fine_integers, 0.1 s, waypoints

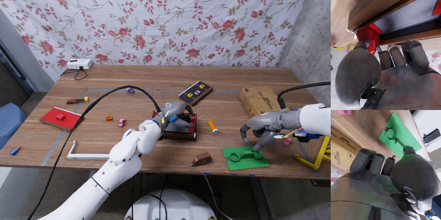R 370 -284 78, -21 -2 -98, -97 -11 22, 34, tips -41 -139 236, -40 -183 237, -13 -139 139, 5 -143 129, 24 -149 124. L 493 -81 68, 12 -57 -81, 99 6 10, 26, tips -55 150 224, -54 183 224, -25 148 130, -6 153 123, 13 163 111. Camera 39 18 617, 69 2 -73, 1 -100 -1
36952,-28356,7802,22174,-19850,-2232,3392,-4104,-13936,23602,-4050,-18278,23660,-1280,-13850,13917,489,-14349,12930,2404,-14893,12396,49278,-8091,6824,17990,18530,-4694,2576,-5466,15012,22393,-5400,18286,22409,-2481,14761,12998,-586,15256,12251,1258,16302,11105

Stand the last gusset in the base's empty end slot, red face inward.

36939,-28346,7789,22156,-19814,-2220,3655,-4053,-14047,23573,-4033,-18231,23647,-1280,-13851,13916,488,-14352,12928,2403,-14893,12395,49212,-8316,7117,18097,18406,-4610,2883,-5415,15106,22358,-5364,18198,22383,-2481,14762,12998,-586,15256,12251,1258,16302,11105
